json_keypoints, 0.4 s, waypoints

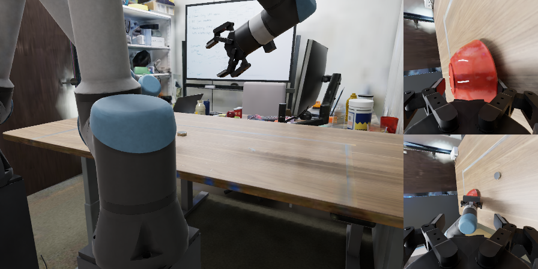R 475 -157 285, 19 87 -47, -9 -46 -89, 85. L 485 255 55, 29 80 -53, -18 -50 -85, 85. Camera -311 -517 287, 86 44 -25, 46 -89 0
{"right": {"points": [452.8, -261.1, 340.9, 479.8, -133.4, 331.5, 470.1, -181.2, 238.7]}, "left": {"points": [449.9, 159.5, 118.5, 475.8, 229.2, 10.8, 494.7, 281.1, 99.6]}}

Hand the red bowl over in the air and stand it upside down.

{"right": {"points": [452.3, -260.9, 339.9, 479.6, -133.1, 330.8, 469.8, -180.8, 237.8]}, "left": {"points": [441.4, 137.3, 123.7, 467.4, 206.7, 15.7, 486.2, 258.9, 104.7]}}
